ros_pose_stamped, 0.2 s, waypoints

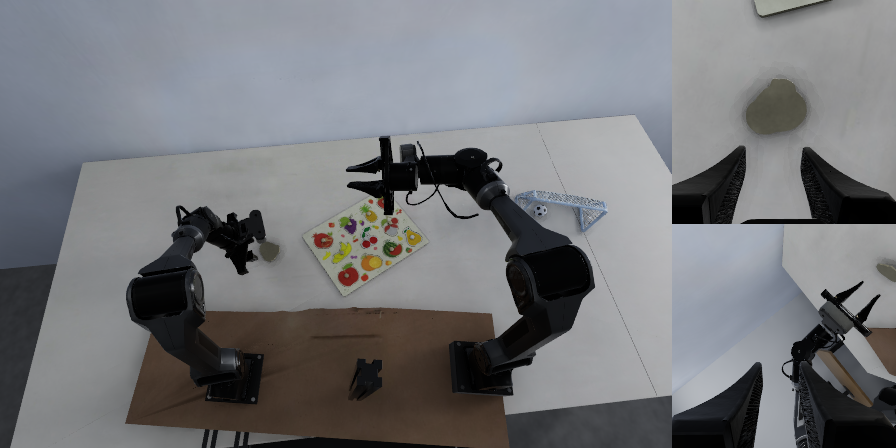R 347 -7 322, 21 94 -26, -61 -8 -78, 26. L 306 263 54, 14 -27 -95, -97 -24 -7, 44. Camera -98 40 976, 46 -1 -89, -3 -100 -1
right_pose: {position: {x: 0.3467, y: -0.0070, z: 0.3217}, orientation: {x: -0.725, y: 0.323, z: 0.122, w: 0.596}}
right_gripper: {position: 0.0259}
left_pose: {position: {x: 0.3061, y: 0.2626, z: 0.0540}, orientation: {x: 0.774, y: -0.614, z: 0.140, w: 0.066}}
left_gripper: {position: 0.0445}

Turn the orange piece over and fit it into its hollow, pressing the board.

right_gripper: {position: 0.0255}
left_pose: {position: {x: 0.3010, y: 0.2645, z: 0.0513}, orientation: {x: 0.766, y: -0.630, z: 0.121, w: -0.038}}
left_gripper: {position: 0.0762}
